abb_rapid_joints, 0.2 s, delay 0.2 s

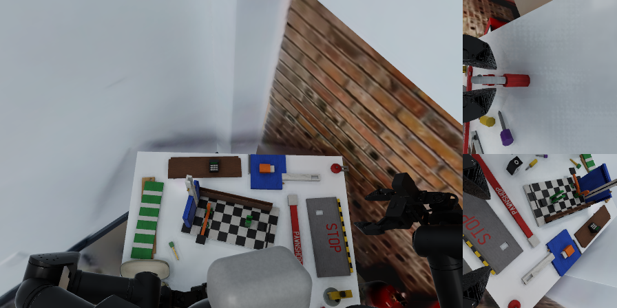R joints 13 -55 -27 -126 -6 56 87, 352 -354 229, 21 55 -81, 85 -52 -13, 92. L joints -51 63 -119 -136 -148 -20 -13, 111 16 18, 8 -71 -70, 99 12 -1, 26. Camera 75 47 1248, 41 -1 -91, 1 -100 2
T_ROB_R: MoveAbsJ [13.5,-55.1,-27.5,-126.5,-6.4,56.1,87.5], vmax, fine, tool0;
T_ROB_R: g_MoveTo 92.4;
T_ROB_L: MoveAbsJ [-51.1,62.9,-119.0,-135.6,-148.3,-20.1,-13.0], vmax, fine, tool0;
T_ROB_L: g_MoveTo 26.4;

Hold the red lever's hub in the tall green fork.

T_ROB_L: MoveAbsJ [-50.4,61.0,-118.5,-134.1,-147.7,-20.0,-13.7], vmax, fine, tool0;
T_ROB_L: g_MoveTo 28.0;
